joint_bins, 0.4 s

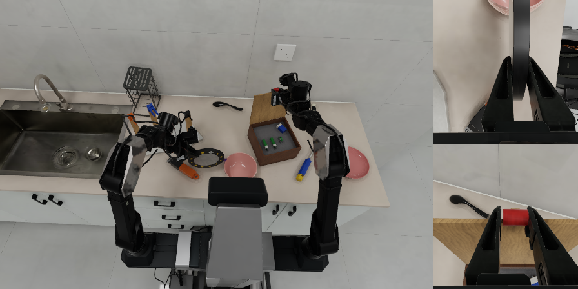R joints 13 127 -101 -3 4 -3, 576 -201 295, 89 27 -36, 29 -96 0, 22. L joints -18 108 -73 31 -39 57, 314 130 200, 9 -69 -72, -99 -12 0, 11. Camera -172 47 1051, 53 0 -85, 2 -100 2

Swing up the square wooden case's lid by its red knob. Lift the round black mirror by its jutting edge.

128 129 127 128 128 127 104 128 128 128 127 128 128 0
